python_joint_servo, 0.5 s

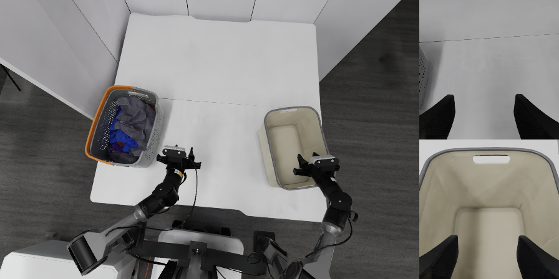R joints -33 81 -61 51 43 -73, 379 -410 269, 77 15 -62, 19 -98 0, 54. L joints -47 89 -68 50 44 -72, 365 83 274, 78 -8 -62, -10 -100 0, 54. Camera 210 -37 1071, 25 2 -97, 8 -100 0
right.servo_j([-0.581, 1.412, -1.063, 0.886, 0.752, -1.268])
right.gripper.move(0.054)
left.servo_j([-0.813, 1.554, -1.193, 0.870, 0.766, -1.252])
left.gripper.move(0.054)

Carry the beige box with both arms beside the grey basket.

right.servo_j([-0.658, 1.666, -1.370, 0.796, 0.880, -1.208])
left.servo_j([-0.886, 1.865, -1.604, 0.746, 0.903, -1.182])
